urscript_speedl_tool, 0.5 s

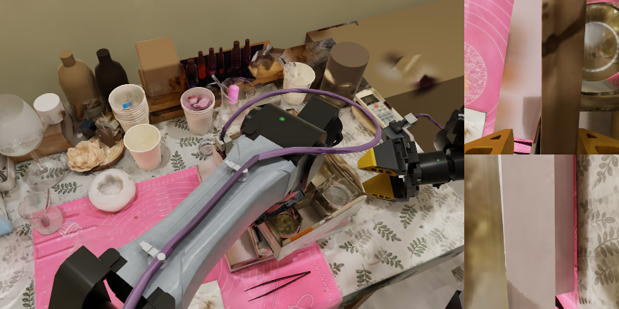R 247 602 380, -95 32 5, 32 94 10, 92. L 31 551 289, -18 95 25, 86 3 50, 32. Camera 693, 0 82 58, 100 0 0

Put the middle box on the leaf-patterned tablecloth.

speedl(in_tool([0.000, 0.000, 0.000, 0.00, 0.00, 0.01]), a=5) # right
rq_move(1) # right
speedl(in_tool([0.000, 0.000, 0.001, 0.00, 0.00, 0.00]), a=5) # left
rq_move(255) # left
